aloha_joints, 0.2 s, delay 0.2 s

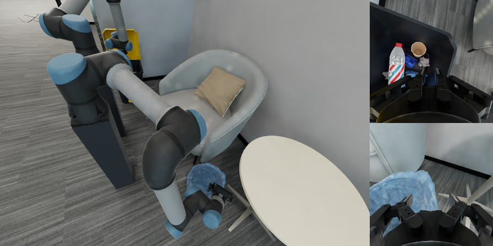R joints -243 8 62 -151 -37 -103, 580 -668 337, 68 44 -59, 56 -83 3, 85. L joints -124 -24 105 -173 -105 42, 255 741 467, 23 -13 -96, 20 -96 18, 23. Camera 161 -823 1242, 33 59 -74, 92 -38 11
[-2.170, -0.411, 1.840, -3.023, -1.840, 0.738, 0.27, -4.245, 0.133, 1.082, -2.632, -0.639, -1.797, 1.00]

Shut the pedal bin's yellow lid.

[-2.170, -0.411, 1.840, -3.023, -1.840, 0.738, 0.27, -4.245, 0.123, 1.088, -2.636, -0.639, -1.797, 1.00]
